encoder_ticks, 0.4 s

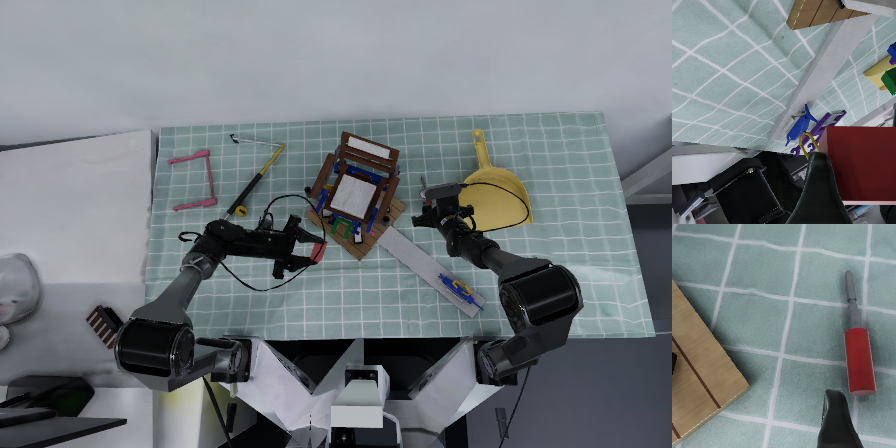R joints 20 99 -35 26 -14 -18, 366 -191 50, 65 13 -75, 20 -98 1, 37. L joints -6 84 -39 -66 60 -20, 225 98 151, 5 -79 -61, 80 -34 50, 45. Camera 0 -11 1062, 30 6 -95, 1 -100 -6
2273,3175,1647,2339,1890,1838,37,1975,3001,1609,1294,2730,1815,45

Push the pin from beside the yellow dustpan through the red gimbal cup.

2265,3195,1638,2280,1880,1890,36,1975,3001,1609,1294,2730,1815,0
